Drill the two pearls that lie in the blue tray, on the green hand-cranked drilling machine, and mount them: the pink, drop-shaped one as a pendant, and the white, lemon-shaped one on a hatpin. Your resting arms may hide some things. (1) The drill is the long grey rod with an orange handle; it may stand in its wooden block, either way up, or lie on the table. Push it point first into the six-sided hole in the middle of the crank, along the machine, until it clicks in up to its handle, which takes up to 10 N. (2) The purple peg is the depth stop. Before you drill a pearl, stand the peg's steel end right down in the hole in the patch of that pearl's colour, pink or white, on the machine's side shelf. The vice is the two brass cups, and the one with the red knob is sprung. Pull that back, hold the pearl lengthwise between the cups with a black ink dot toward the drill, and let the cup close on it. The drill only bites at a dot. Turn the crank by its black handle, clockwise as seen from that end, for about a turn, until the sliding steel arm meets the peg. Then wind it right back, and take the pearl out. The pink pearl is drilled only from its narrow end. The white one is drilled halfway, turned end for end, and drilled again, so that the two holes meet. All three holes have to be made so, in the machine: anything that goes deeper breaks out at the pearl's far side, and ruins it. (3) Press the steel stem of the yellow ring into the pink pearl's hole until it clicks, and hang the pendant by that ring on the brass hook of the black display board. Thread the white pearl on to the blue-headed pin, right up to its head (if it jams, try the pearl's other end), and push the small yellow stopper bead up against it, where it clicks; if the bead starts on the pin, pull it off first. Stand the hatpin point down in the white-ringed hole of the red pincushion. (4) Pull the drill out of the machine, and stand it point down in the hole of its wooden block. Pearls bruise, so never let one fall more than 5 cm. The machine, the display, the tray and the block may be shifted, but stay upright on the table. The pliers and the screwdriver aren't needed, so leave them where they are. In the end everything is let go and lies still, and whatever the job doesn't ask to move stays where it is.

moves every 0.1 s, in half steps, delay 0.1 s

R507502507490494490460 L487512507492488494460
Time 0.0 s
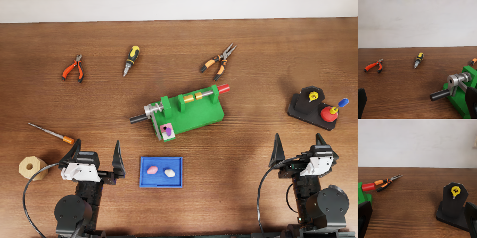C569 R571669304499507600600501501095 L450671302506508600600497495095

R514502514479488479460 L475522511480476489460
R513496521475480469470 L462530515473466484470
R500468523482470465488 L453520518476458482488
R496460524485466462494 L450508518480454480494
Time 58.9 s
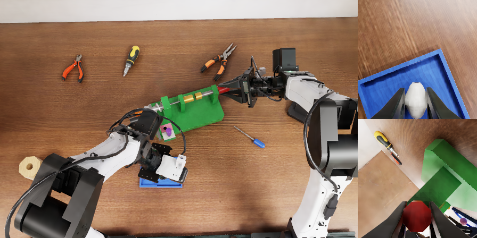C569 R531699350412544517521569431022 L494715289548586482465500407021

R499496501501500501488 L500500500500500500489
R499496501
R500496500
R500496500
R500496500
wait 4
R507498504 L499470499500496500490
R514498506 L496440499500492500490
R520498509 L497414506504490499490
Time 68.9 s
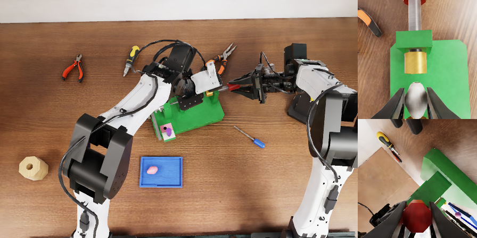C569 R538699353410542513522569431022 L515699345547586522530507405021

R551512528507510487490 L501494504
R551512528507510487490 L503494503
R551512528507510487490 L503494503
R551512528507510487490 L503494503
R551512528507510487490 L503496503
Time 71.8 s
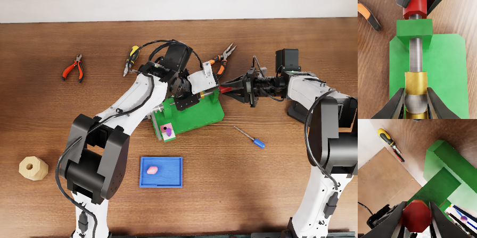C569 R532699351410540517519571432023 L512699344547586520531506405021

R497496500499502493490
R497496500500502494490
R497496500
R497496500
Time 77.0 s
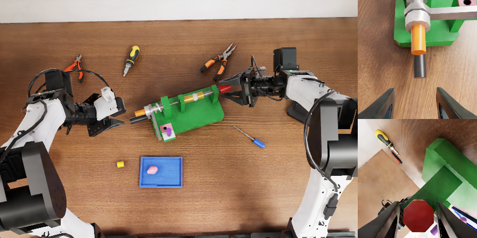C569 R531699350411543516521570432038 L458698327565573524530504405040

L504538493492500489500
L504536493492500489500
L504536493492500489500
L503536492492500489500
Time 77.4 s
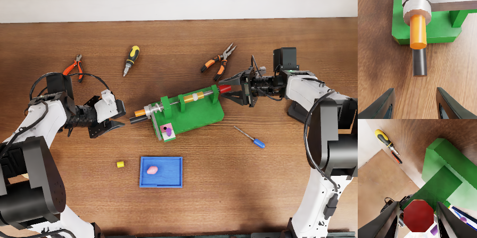C569 R531699350411543516521570432038 L457701327566572524530504405040

L503532492492500489500
L504526493492500489500
L504522493493500490500
L503520494493498490500
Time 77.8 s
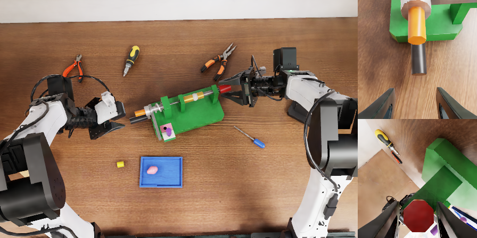C569 R531699350411543516521570432038 L457703327566571523529504404040

L504520493492498491500
L504520493492498491500
L503516494493500493500
L503508497494500494500
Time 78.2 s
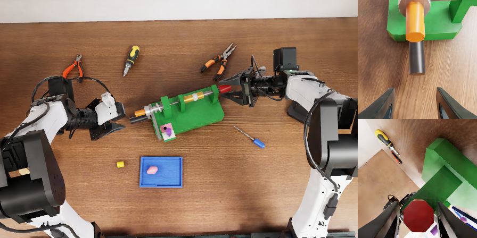C569 R531699350411543516521570432038 L457705326568570522530501405040

hold
hold
L500496503
L499498504
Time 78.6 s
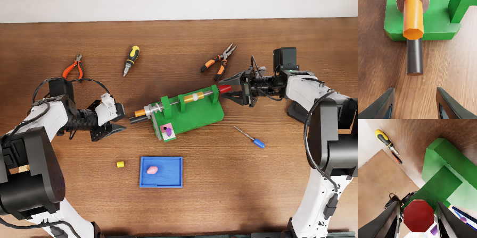C569 R531699350411543516521570432038 L458706326569569521530499405040

L499498504
L499496504
L499496504
L499498504
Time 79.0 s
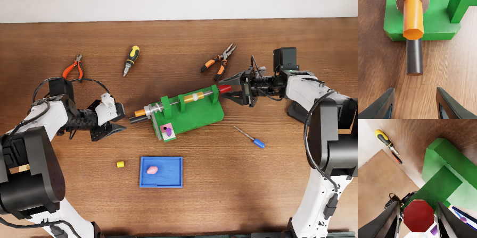C569 R531699350411543516521570432038 L458706326569569521530499405040

hold
hold
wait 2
L513506501501498501500
L524512504
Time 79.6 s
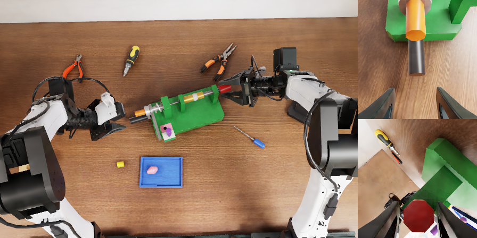C569 R531699350411543516521570432038 L458706327569569521530500405040

L523514497
L531518489492498500500
L531518492492496500500
L531518494492496500500
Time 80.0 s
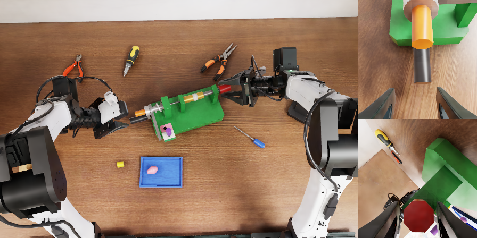C569 R531699350411543516521570432038 L460707329569569524530503405040

L527520490492496500500
L520520489492496500500
L520522486490498501500
L521522487490498501500
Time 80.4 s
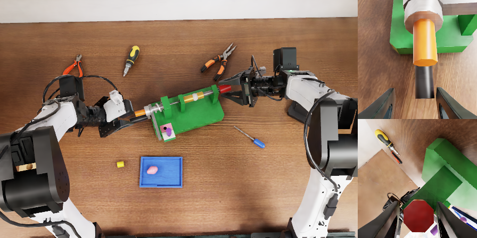C569 R531699350411543516521570432038 L463707330569568524531503405040

L520522489493498501500
L518520487493498501500
L517520486492498500500
L514518486492498500500
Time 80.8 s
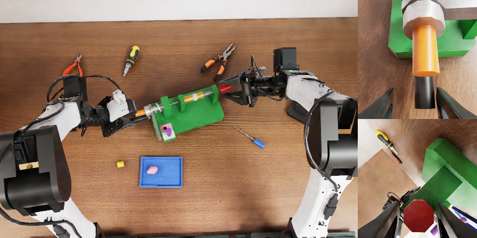C569 R531699350411543516521570432038 L465708331569568524531503405040

L511518486492498500500
L509516486493498501500
L509516486493500501500
L509516486493500501500
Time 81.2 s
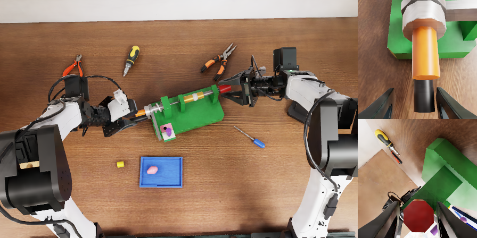C569 R531699350411543516521570432038 L465708331569568524531502405040

L509516486493500501500
L507512487
L503508492
L500504497
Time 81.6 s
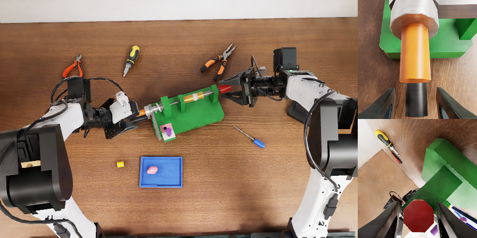C569 R531699350411543516521570432038 L466710329569569522531500405040

hold
hold
hold
L500500500500500500468
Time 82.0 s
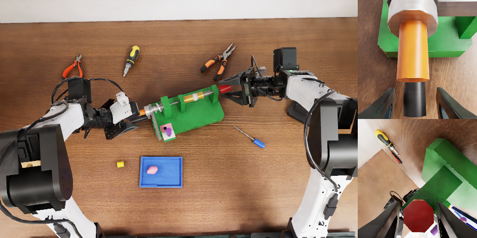C569 R531699350411543516521570432038 L466710329569569522531499405040

L500500500500500500468
L500500500500500500486
L501500496500500500491
L501500496500500500491
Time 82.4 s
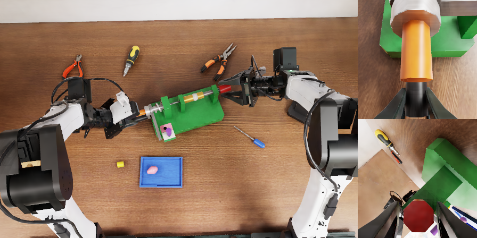C569 R531699350411543516521570432038 L466710329568569522531500405018

L501500496500500500491
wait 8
L499498507
L497496517
L493488532
L488480551
L487462566
L487444578508500503490
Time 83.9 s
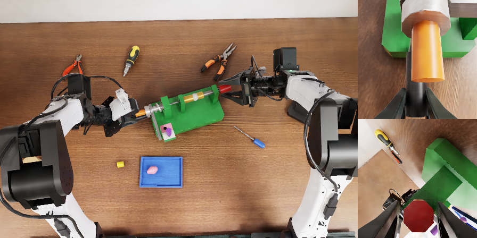C569 R531699350411543516521570432038 L466710331569570519531495405018

L491428574513500501490
L497414568516500501490
L505416542513500499490
L513420527510500499490
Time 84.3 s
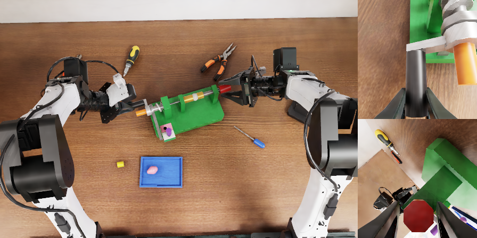C569 R531699350411543516521570432038 L464704338568571519531496405018

L518418510511500497490
L523412500513500499490
L528414483511500497490
L533424465507500496490
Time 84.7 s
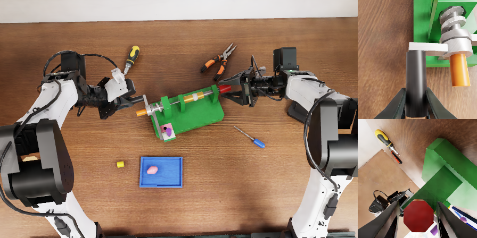C569 R531699350411543516521570432038 L464697339567571521531499405018

L534446452503500494490
L536464442500500494490
L534484438497500492490
L533500434494500491490
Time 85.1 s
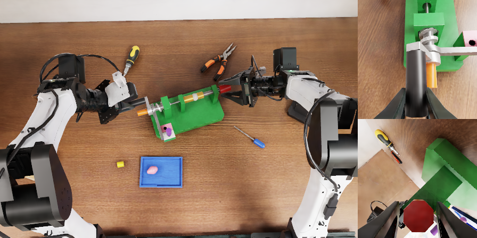C569 R531699350411543516521570432038 L467690332566571524531503405018

L529516435493500493490
L524528436493500493490
L516536451497500494490
L509534463
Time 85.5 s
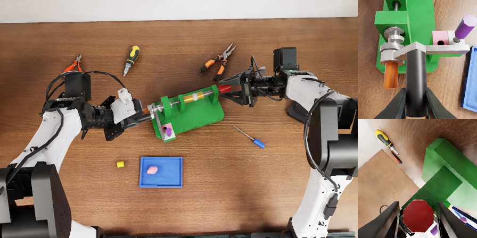C569 R531699350411543516521570432038 L471694322568570522531499405018

L502528473
L499530476
L497536483
L496542487494500497490
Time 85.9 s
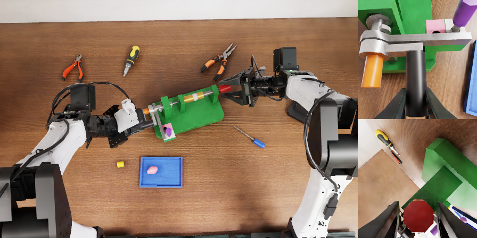C569 R531699350411543516521570432038 L472700320568569525531504405018

L493548499492500497490
L490550510492500497490
L486542525493500499490
L486534537493500499490
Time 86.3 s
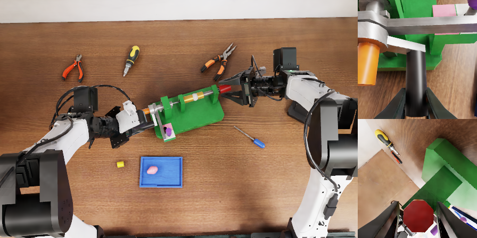C569 R531699350411543516521570432038 L472706322568569524531503405018

L484522549
L481510558
L481496566
L483486573506500503490
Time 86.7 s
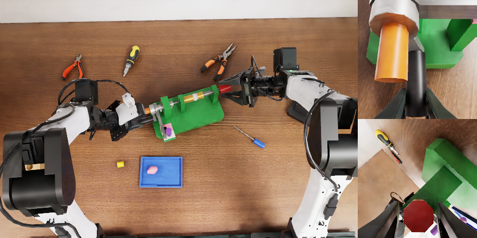C569 R531699350411543516521570432038 L471710328570569520531496405018

L484470575510500504490
L486458576510500504490
L490444572511500503490
L493432569514500503490
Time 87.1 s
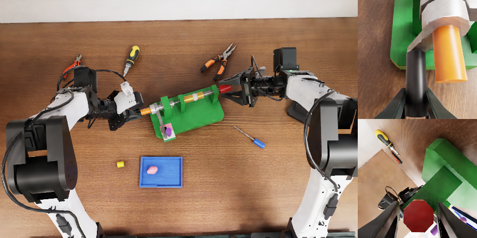C569 R531699350411543516521570432038 L469709335569570518531494405018

L500426554514500500490
L507424541513500499490
L508434523511500497490
L510434510513500499490
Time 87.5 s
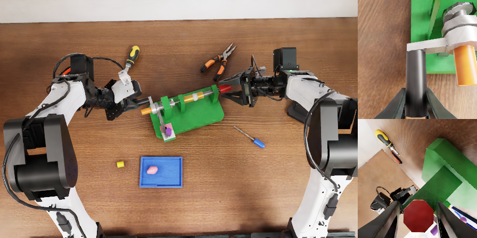C569 R531699350411543516521570432038 L468703340568571519531495405018

L510432501513500499490
L509428492513500499490
L510442490508500497490
L509460489504500496490
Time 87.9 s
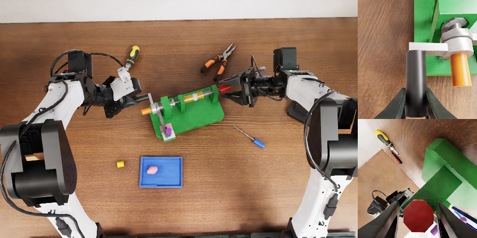C569 R531699350411543516521570432038 L468698340567571522531500405018

L507472490
L509474492
L509474492
L509474492
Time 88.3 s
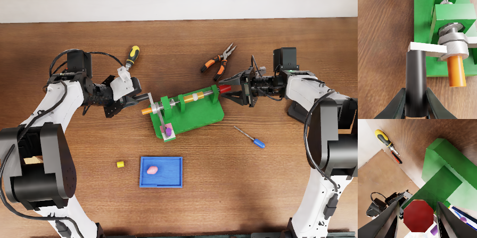C569 R531699350411543516521570432038 L468697340567571523531501405018

L507476493
L506482494
L506484494
L504484496
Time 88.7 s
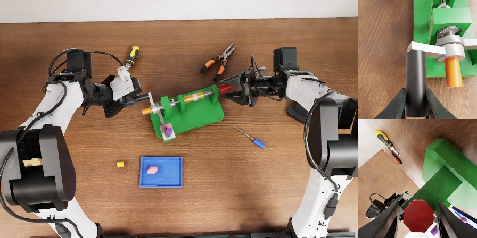C569 R531699350411543516521570432038 L468696340567571523531501405018

L504484496
L501502501
L497518506
L494536503
L493552499
L497572486497500494490
L500588475493502493490
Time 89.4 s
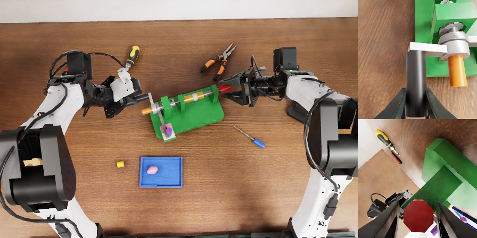C569 R531699350411543516521570432038 L468698341566571525531505405018

L507588456490502493490
L513582445487502493490
L519558439487500493490
L519538448492500494490
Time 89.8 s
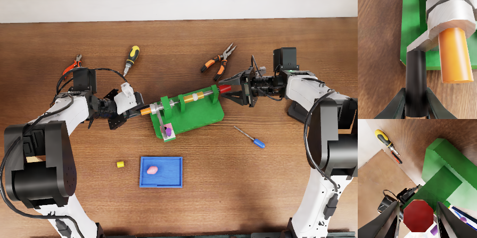C569 R531699350411543516521570432038 L469709334568570524531502405018

L516520462
L520516458
L521506456
L523496458494500500490
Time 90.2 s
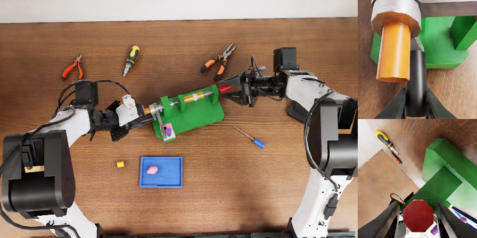C569 R531699350411543516521570432038 L471710327568569524531503405018

L523484463494500500490
L521474468494500500490
L518460479493500499490
L517450489
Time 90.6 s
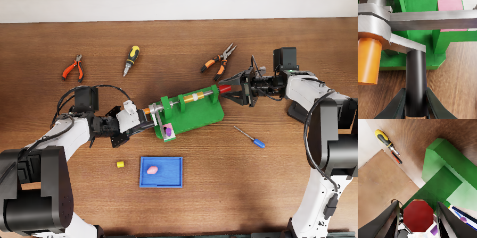C569 R531699350411543516521570432038 L472706322568569524531503405018

L513444501
L508440511
L503438523
L498434533
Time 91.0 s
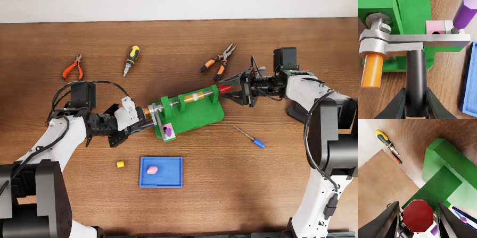C569 R531699350411543516521570432038 L472698320568570522532499405018

L491436542507500499490
L486438551508500497490
L481450555507502496490
L479462561509502494490
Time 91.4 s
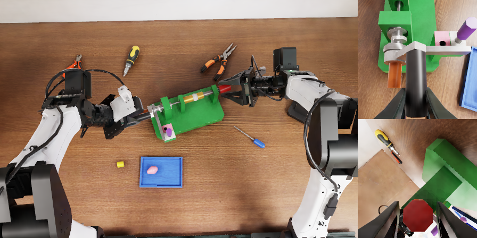C569 R531699350411543516521570432038 L470691323567572520532497405018

L474470568514504494490
L470480575518504496490
L469496573517504497490
L466512571517504497490
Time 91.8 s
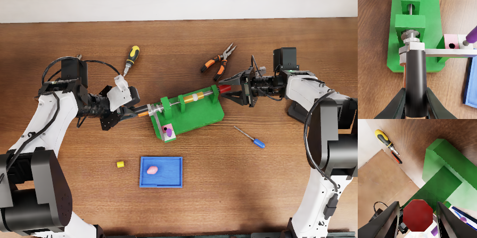C569 R531699350411543516521570432038 L468690329567572518532493406018

L467530561514504497490
L470546552513504499490
L473560541511502500490
L477572528507502499490
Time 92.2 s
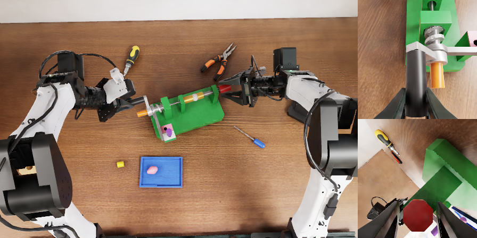C569 R531699350411543516521570432038 L465693336568570521532498405018

L484578510
L492582497
L499578482
L504576470494502497490
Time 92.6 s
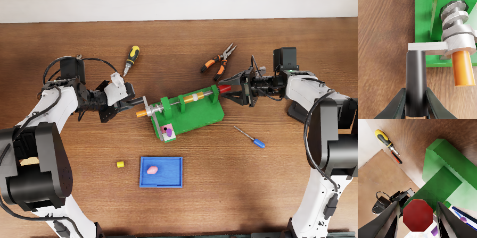C569 R531699350411543516521570432038 L464701338568569525532502405018

L504556473494504497490
L506546472494502497490
L506536475
L507532476
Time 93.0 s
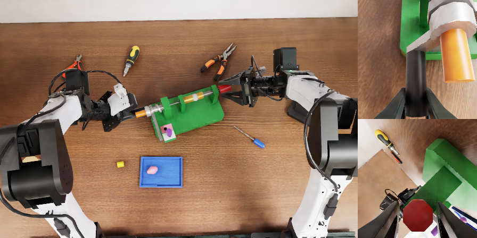C569 R531699350411543516521570432038 L465709333569569522532498405018

L500522497506502503490
L503516494
L504514493
L506512492
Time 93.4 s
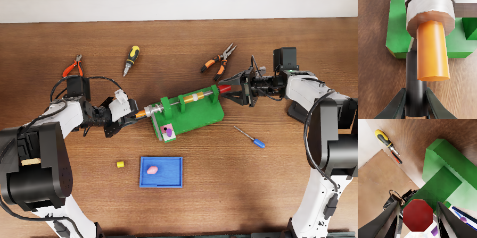C569 R531699350411543516521570432038 L466710330569569522532498405018

L504504490
L504498487
L503498494504502504490
L503498497
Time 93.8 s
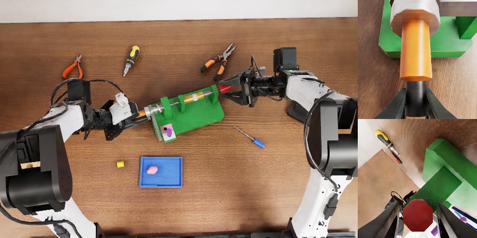C569 R531699350411543516521570432038 L466710328569569523532499405018

L503498497
L503498497
L503498497
L503498497
L503498497
L503498497
L499500501
L494500506500500500490
L493502507
L494500508
L494500508
L497500503500500500525
L500500500500500500525
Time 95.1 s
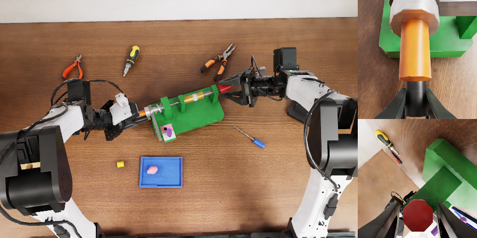C569 R531699350411543516521570432038 L466710328569569523532499405022

L499498504503500500517
L497498511506500503500
L496496513507500504500
L496496513507500504500
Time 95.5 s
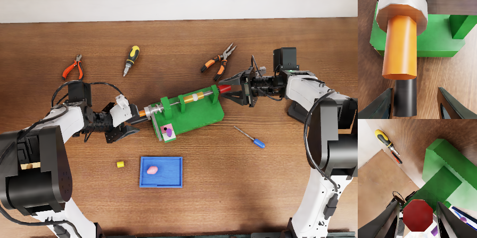C569 R531699350411543516521570432038 L467711326570568521533495406042

L496496516508502503500
L494494517510502504500
L494496517510502504500
L494496517508502503500
